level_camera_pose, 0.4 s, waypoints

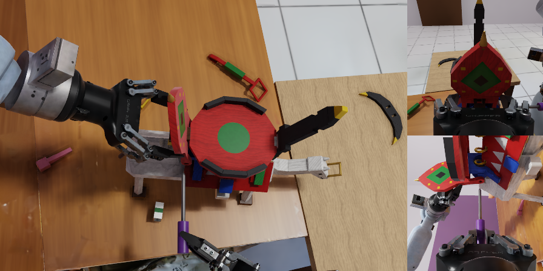R 74 693 97, -83 -1 55, -1 100 0, 16. L 60 646 245, 86 52 -3, -4 0 -100, 73. Camera 872, 13 93 35, 99 -14 0
R519673274417499555499600500016 L515662311586552497496500400073

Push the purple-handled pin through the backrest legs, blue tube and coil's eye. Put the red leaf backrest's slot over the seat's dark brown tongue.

R518673277418500558499600500000 L515662311586552497496500400034
